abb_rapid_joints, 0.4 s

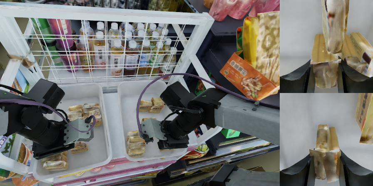R joints 21 77 41 -50 -15 -61, 176 -226 53, -2 27 -96, 99 -11 -6, 30. L joints -32 101 63 -47 15 60, 248 139 45, -8 -26 -96, -100 5 7, 28. Camera 61 -2 566, 54 -28 -80, -28 -95 15
T_ROB_R: MoveAbsJ [21.3,76.7,40.9,-49.9,-15.0,-61.5], vmax, fine, tool0;
T_ROB_R: g_MoveTo 30.4;
T_ROB_L: MoveAbsJ [-31.9,101.0,62.8,-47.4,14.9,59.8], vmax, fine, tool0;
T_ROB_L: g_MoveTo 28.5;

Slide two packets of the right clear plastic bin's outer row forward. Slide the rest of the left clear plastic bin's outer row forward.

T_ROB_R: MoveAbsJ [21.3,76.7,40.7,-49.7,-15.0,-61.3], vmax, fine, tool0;
T_ROB_R: g_MoveTo 16.5;
T_ROB_L: MoveAbsJ [-32.5,100.3,62.9,-47.6,14.8,58.8], vmax, fine, tool0;
T_ROB_L: g_MoveTo 16.1;
